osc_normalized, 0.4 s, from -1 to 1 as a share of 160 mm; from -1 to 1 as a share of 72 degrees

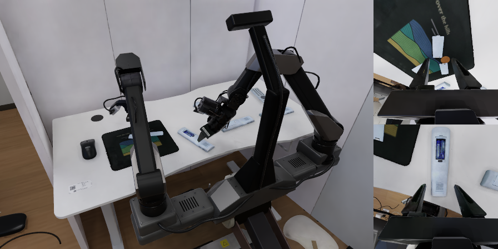R 239 36 56, 46 19 -87, 37 -93 0, 67. L 414 278 52, 0 0 -100, 90 -44 1, 51. Camera -472 418 694, 75 -31 -59, -39 -92 0

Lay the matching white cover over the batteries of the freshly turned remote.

[0.004, 0.022, -0.171, 0.005, -0.003, -0.003, -0.47, -0.030, 0.021, -0.141, 0.000, 0.000, 0.000, -0.08]
